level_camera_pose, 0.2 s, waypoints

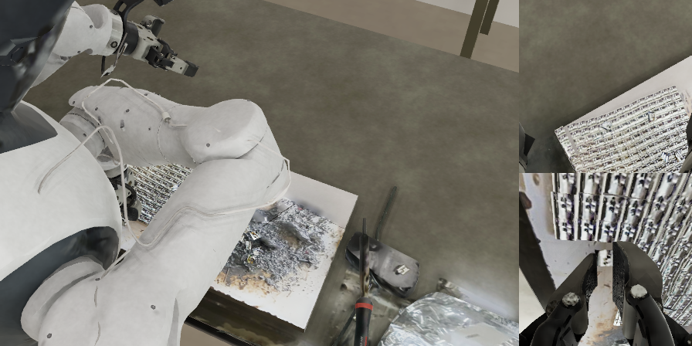R -253 950 719, -1 100 -2, 45 2 89, 11. L -148 743 945, 66 60 45, 57 -1 -82, 120. Camera 991, 0 75 66, 100 0 0
R437737430499600498545502589011 L463686486566560545557499418120

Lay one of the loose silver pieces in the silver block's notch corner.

R437737430499600498545502589021
